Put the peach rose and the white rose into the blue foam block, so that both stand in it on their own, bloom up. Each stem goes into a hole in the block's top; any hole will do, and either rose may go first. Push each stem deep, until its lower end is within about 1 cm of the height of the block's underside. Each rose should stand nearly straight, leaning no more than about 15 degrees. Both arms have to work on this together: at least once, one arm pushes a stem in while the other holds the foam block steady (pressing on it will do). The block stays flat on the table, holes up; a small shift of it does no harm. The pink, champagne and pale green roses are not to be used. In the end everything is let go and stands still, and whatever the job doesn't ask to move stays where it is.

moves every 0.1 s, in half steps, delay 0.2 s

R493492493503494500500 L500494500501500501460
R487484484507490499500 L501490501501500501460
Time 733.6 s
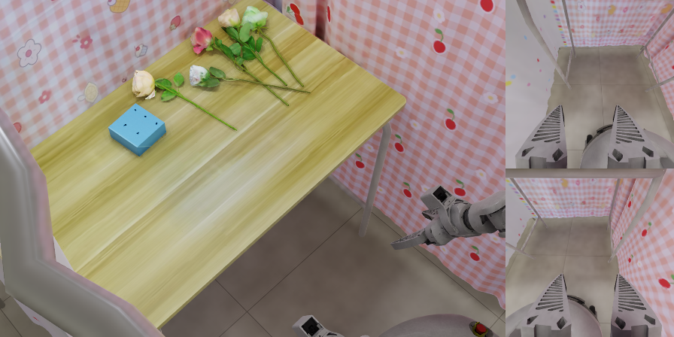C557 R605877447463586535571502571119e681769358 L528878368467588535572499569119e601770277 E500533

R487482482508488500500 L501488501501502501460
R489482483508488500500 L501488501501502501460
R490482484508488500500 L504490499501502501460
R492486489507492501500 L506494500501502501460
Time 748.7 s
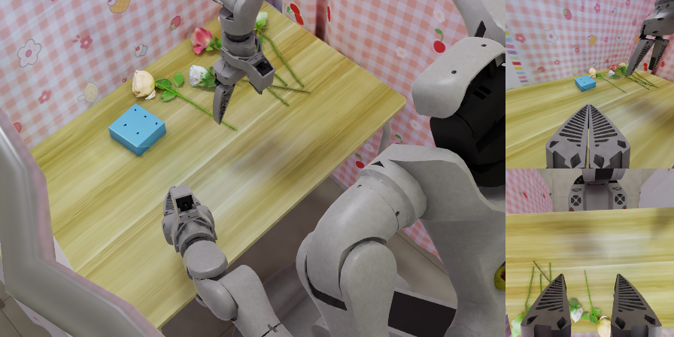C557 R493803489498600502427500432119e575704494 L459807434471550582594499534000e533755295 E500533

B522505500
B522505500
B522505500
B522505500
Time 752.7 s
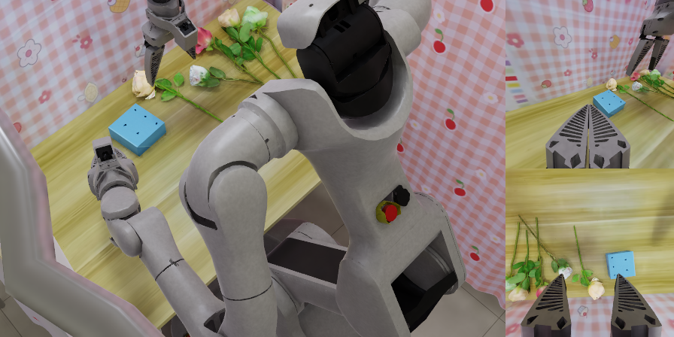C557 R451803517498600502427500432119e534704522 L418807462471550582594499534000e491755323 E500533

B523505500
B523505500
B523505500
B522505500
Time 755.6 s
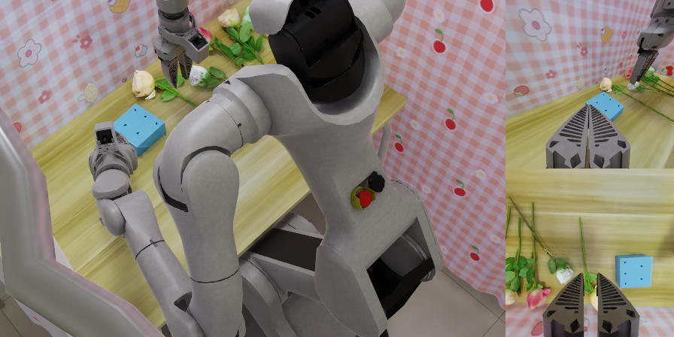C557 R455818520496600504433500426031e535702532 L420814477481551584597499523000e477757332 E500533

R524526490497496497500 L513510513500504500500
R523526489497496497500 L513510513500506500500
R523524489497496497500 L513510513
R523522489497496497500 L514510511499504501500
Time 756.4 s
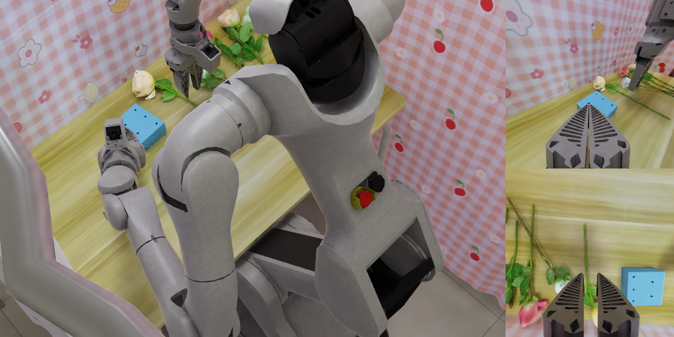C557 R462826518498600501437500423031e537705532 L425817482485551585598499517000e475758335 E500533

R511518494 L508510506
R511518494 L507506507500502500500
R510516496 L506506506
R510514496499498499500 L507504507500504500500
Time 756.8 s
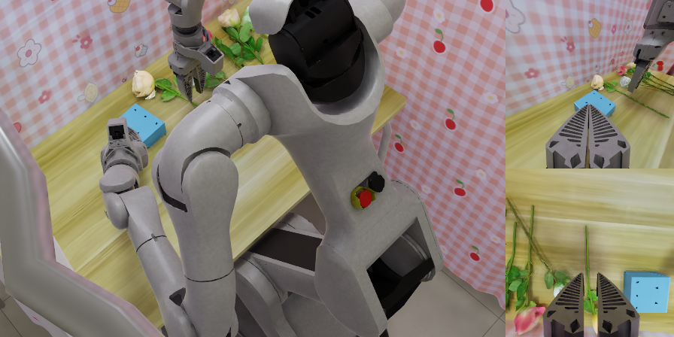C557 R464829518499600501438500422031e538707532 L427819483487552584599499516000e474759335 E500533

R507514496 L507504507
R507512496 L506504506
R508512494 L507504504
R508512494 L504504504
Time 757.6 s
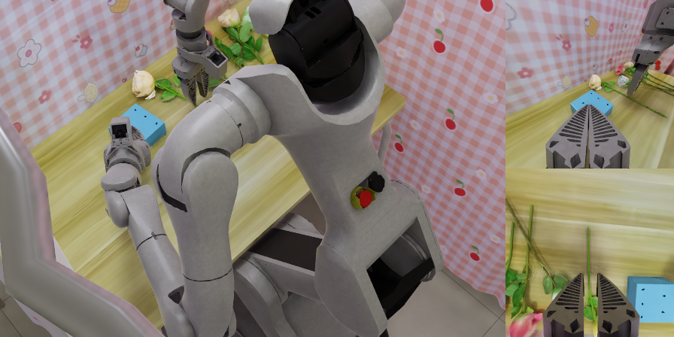C557 R466832517500600500438500421031e538708532 L429820485489552585599499514000e473759336 E500533

R504508499 L504506501
R504510496497500500500 L504506501
R504510496 L504506501
R506508497 L501506501500502500500
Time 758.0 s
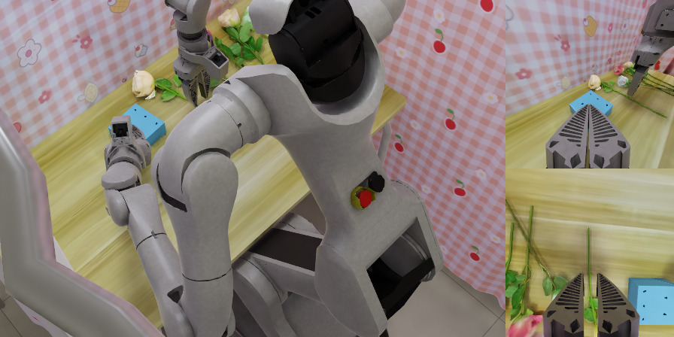C557 R466833517500600500438500421031e539708532 L429820485489552585599499513000e473759337 E500533

R506508497 L501506501
R506508497 L503502503
R507510496 L503502503
R507510496 L504502504
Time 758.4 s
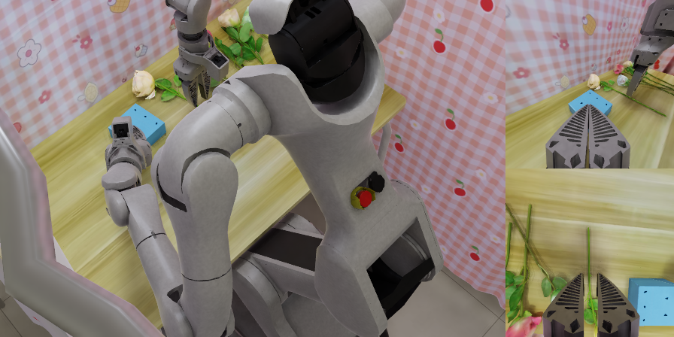C557 R466834517500600499438499421031e539709532 L430821486490552585599499512000e472760337 E500533

R506508497 L503502503
R504506499
R504504499
R504504499
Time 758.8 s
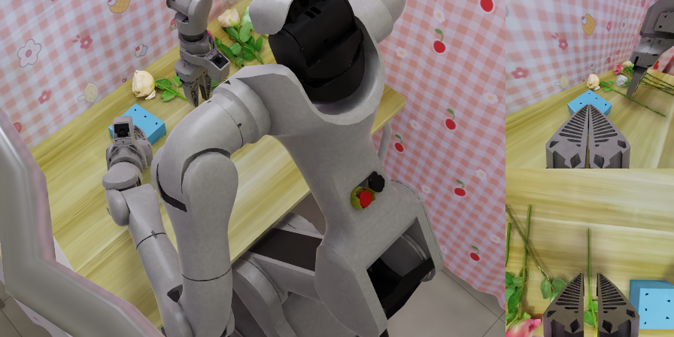C557 R467835517500600499439499421031e539709532 L430821486490552585599499512000e472760337 E500533

R503504497
R503504497
hold
hold
hold
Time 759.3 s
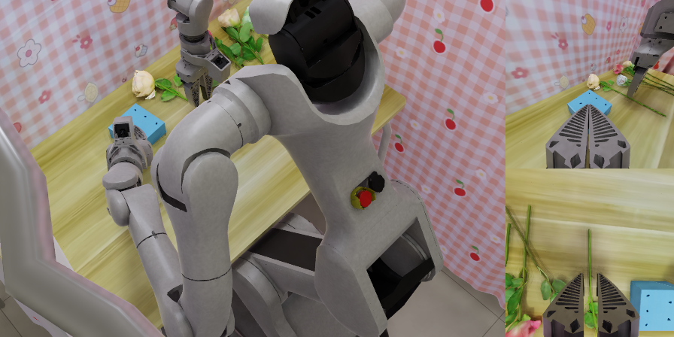C557 R468835517500600499439499421031e539709532 L430821486490552585599499512000e472760337 E500533

hold
R500502500
R500504500
R500504500
R500504500500500497500
R499506501
R501506499
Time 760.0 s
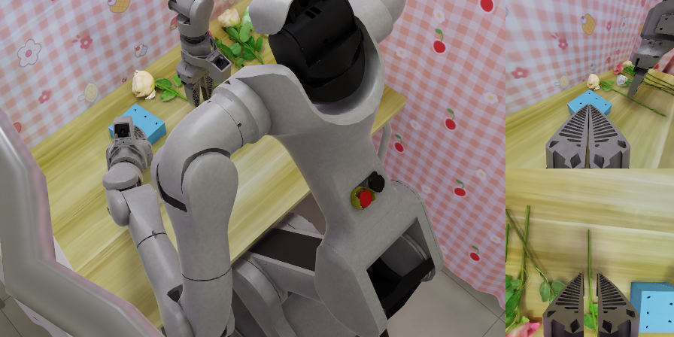C557 R468836517500600499438499421031e539710531 L430821486490552585599499512000e472760337 E500533

R506504497
R504504499
R501506499
R501506499
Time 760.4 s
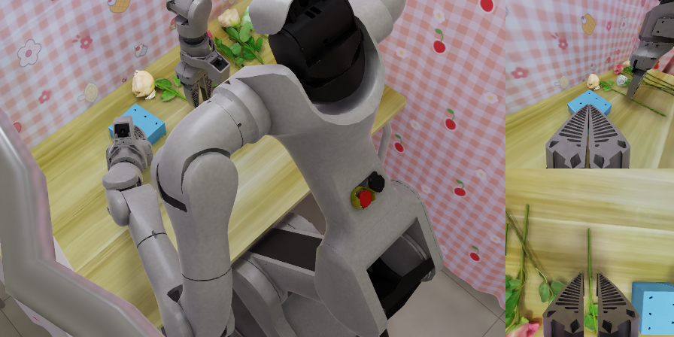C557 R468837517501600499438500421031e538710531 L430821486490552585599499512000e472760337 E500533

R501506499
R501506499
R501506499
R500506500
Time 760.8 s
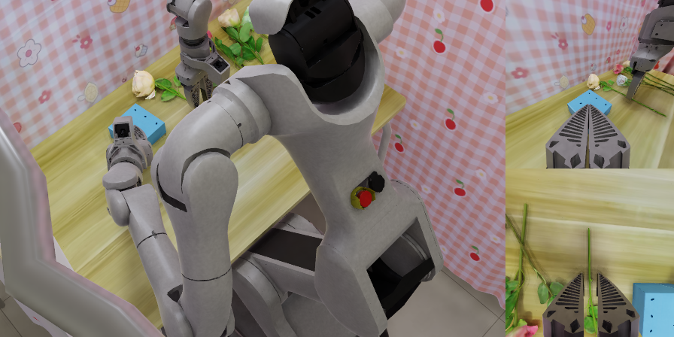C557 R468838517501600499438500421031e538711531 L430821486490552585599499512000e472760337 E500533

R501504501
R501504501
R500506500
R500506500
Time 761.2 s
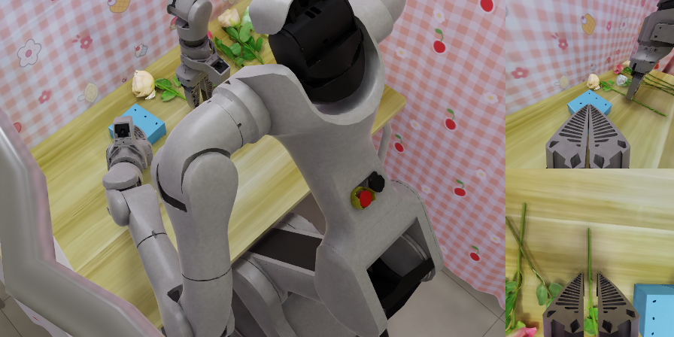C557 R468839517501600499438500421031e538712531 L430821486490552585599499512000e472760337 E500533

R501504499
R500504500
R500506500
R500506500
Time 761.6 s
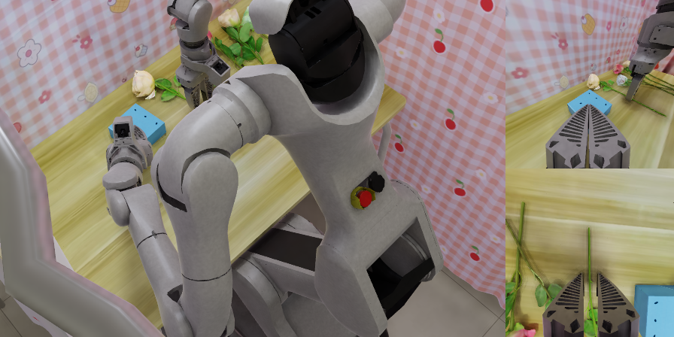C557 R468840517501600499438500421031e537712530 L430821486490552585599499512000e472760337 E500533

R501506501
R500504500
R500504500
R500500500
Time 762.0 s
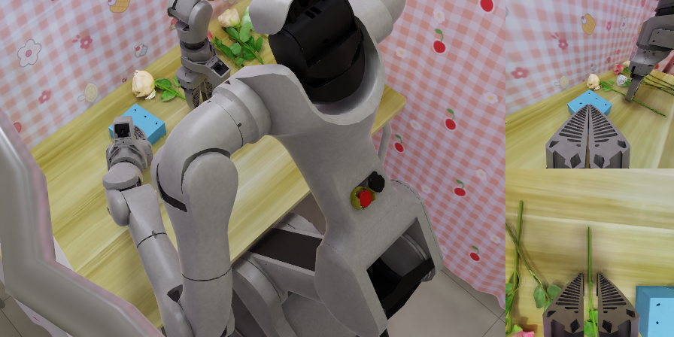C557 R468841517501600499438500421031e537713530 L430821486490552585599499512000e472760337 E500533

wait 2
R500496500
R500494500
R500494500
R500494503
R500494503
R499496504500500500480
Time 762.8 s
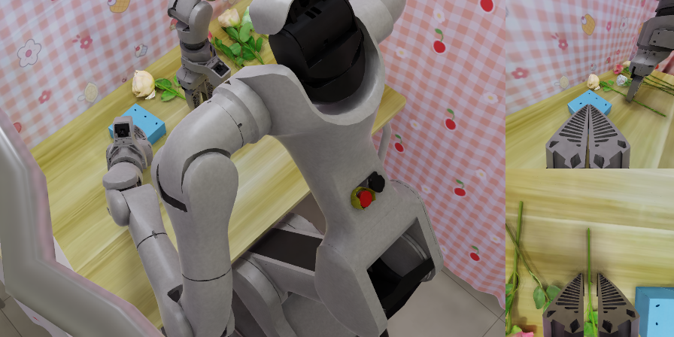C557 R468841516501600499439500421032e537713530 L430821486490552585599499512000e472760337 E500533

R500498506500500500480
R500500506500500500493
hold
hold
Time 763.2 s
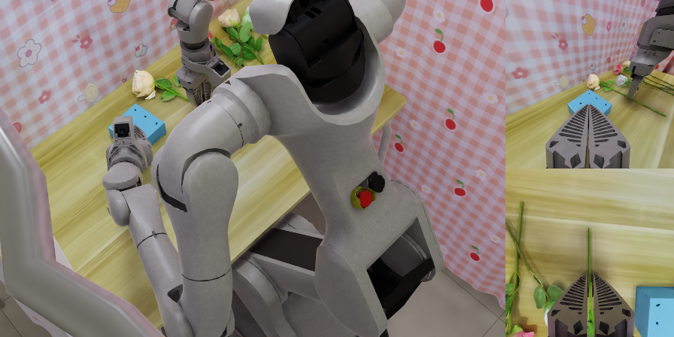C557 R468841517501600499438500421010e537713530 L430821486490552585599499512000e472760337 E500533

hold
hold
hold
hold
R499500501
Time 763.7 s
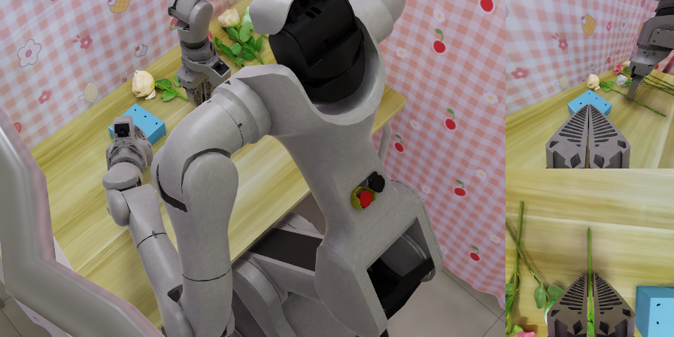C557 R468841517501600499438500421011e537713530 L430821486490552585599499512000e472760337 E500533

hold
hold
hold
hold
R499502499
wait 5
R500504500
R500504500
R501504499
R501504499
R501502499
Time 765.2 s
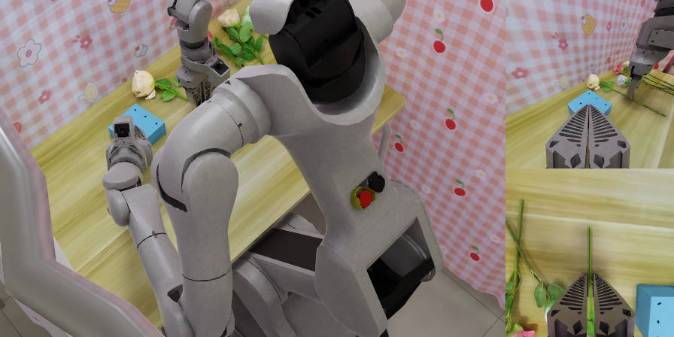C557 R468841517501600499439500421011e537713530 L430821486490552585599499512000e472760337 E500533

hold
hold
hold
R503504500
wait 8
R501502499500500500489
R501502499500500500489
hold
hold
hold
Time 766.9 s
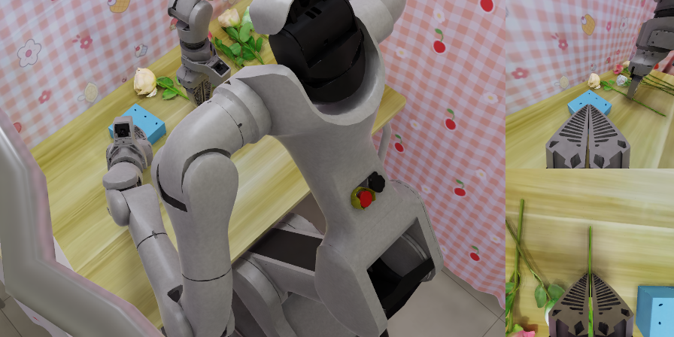C557 R468841518501600499439500421004e537713530 L430821486490552585599499512000e472760337 E500533

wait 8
R497490497501498501497
R493478499501498504497 L501502501
R490470504503496506497
R486466511506496506497
R484466510506498506497 L500502500
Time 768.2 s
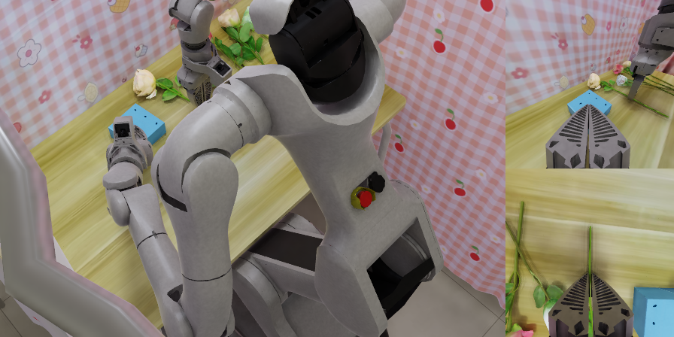C557 R468839516500600499440499420004e538712531 L430821486490552585599499512000e472760337 E500533

R484466510504498507497
R484464510504496507497 L500504500
R487472510
R483474508503496506497
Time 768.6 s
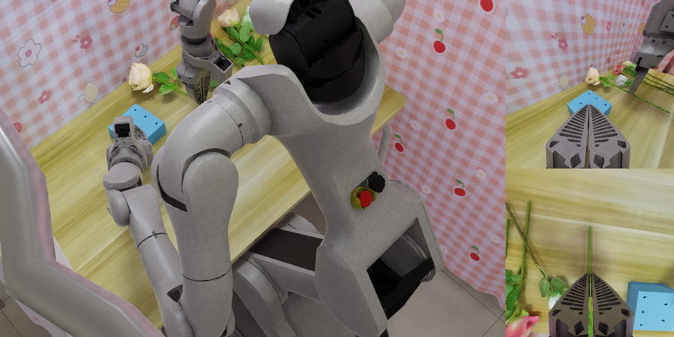C557 R467834516497600501443499418004e541709532 L430821486490552585599499512000e472760337 E500533

R480472508506494508497 L499502501
R477468506506492511497 L499502501
R477466506506494511497 L500502500
R476466507504494510497 L501504501
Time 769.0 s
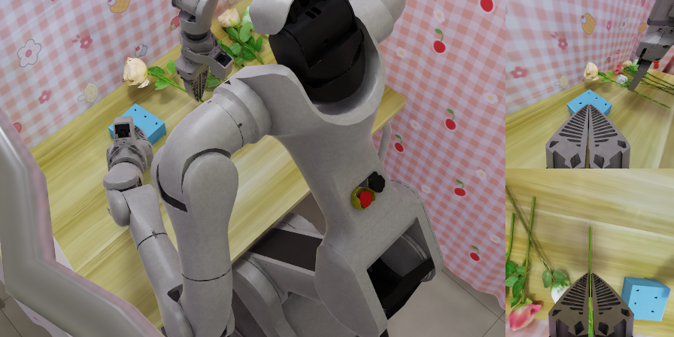C557 R465830517493600504446499416004e543706533 L430822486490552585599499512000e472760337 E500533

R476468507504494510497 L501504501
R477468506504492510497 L500504500
R476466504506492511497
R476466504506494511497
